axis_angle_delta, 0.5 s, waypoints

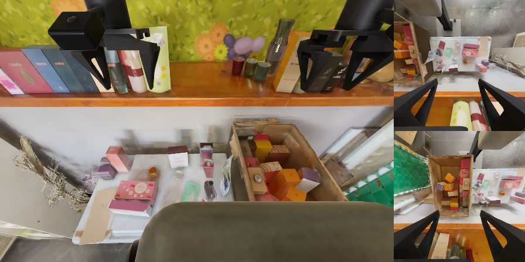R 334 -201 522, -17 -1 -98, 0 100 -1, 84. L 337 195 523, -17 -1 -98, 0 100 -1, 84. Base. Camera 63 60 670, 69 0 -72, 0 -100 0

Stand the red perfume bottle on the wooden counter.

right position: 0.0 0.0 0.0; gripper: 8.4
left position: 0.0 0.0 0.0
base: 2.5 0.1 -0.1
